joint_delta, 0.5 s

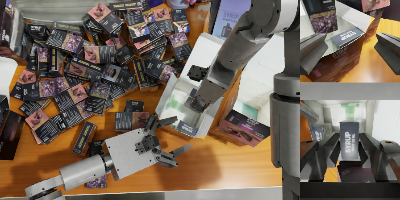R joints 149 -94 -76 -64 -7 120 -50, 521 -225 164, 0 0 -100, 87 -50 0, 25. L joints 58 104 -40 -59 -18 16 -2, 441 -180 103, 35 -85 -39, -92 -38 2, 67. Camera 353 -82 728, 28 -3 -96, -2 -100 2

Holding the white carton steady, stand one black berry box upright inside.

R479498501514503466502493 L496495508499513503483501
